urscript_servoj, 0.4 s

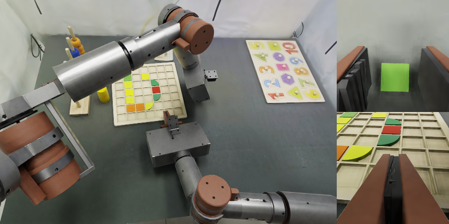R joints -55 111 19 -58 -41 72 85, 466 98 28, 92 16 -37, 17 -99 0, 0. L joints -140 -98 144 -54 -49 69 32, 548 -19 41, 2 -44 -90, -100 -3 0, 31. Camera 205 163 564, 46 -12 -88, -8 -99 9
servoj([-0.9543, 1.9380, 0.3381, -1.0111, -0.7159, 1.2627, 1.4815]) # right
rq_move(255) # right
servoj([-2.4427, -1.7041, 2.5051, -0.9479, -0.8473, 1.2050, 0.5514]) # left
rq_move(145) # left

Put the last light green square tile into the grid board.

servoj([-2.4348, -1.7105, 2.5038, -0.8962, -0.8589, 1.1723, 0.6081]) # left
rq_move(148) # left
